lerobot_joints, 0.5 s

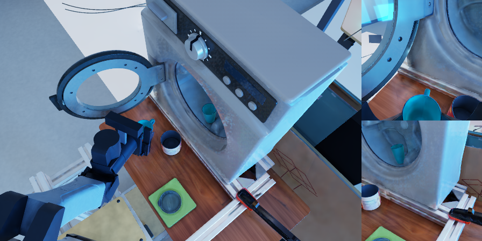R joints 38 84 20 44 9 4, 302 210 63, 82 46 -34, 48 -88 -1, 51. Camera 196 -128 791, 27 37 -89, 81 -59 0
{"j1.pos": 38.4, "j2.pos": 84.5, "j3.pos": 20.1, "j4.pos": 44.4, "j5.pos": 8.8, "j6.pos": 3.9, "grip.pos": 69}

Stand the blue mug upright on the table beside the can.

{"j1.pos": 39.4, "j2.pos": 91.9, "j3.pos": 16.6, "j4.pos": 53.7, "j5.pos": 8.7, "j6.pos": 3.3, "grip.pos": 55}
